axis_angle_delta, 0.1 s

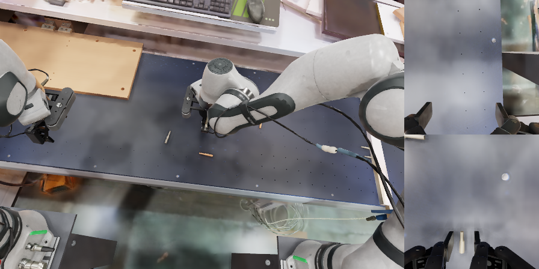R 461 -64 12, 0 0 -100, 100 -8 0, 32. L 314 419 130, 0 -1 -100, -100 8 0, 89. Camera 0 1 838, 46 -6 -89, 9 -99 11

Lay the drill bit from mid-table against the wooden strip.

right position: -0.3 -0.2 0.0; gripper: 0.0
left position: 0.0 0.0 0.0; rotation: -0.10 -0.03 -0.99 0.1
